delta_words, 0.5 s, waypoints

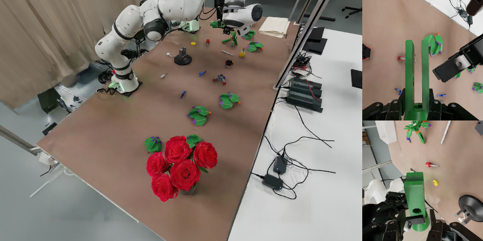R 273 508 1166, -21 50 84, -24 80 -55, 42. L 250 530 1210, 2 76 -65, -32 -61 -73, 35. Camera 866, -2 80 60, 100 3 0

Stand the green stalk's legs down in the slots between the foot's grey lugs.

R right 4 up 7 near 6 tipnear 1 tipright 1 open 1 L right 22 away 25 close 35
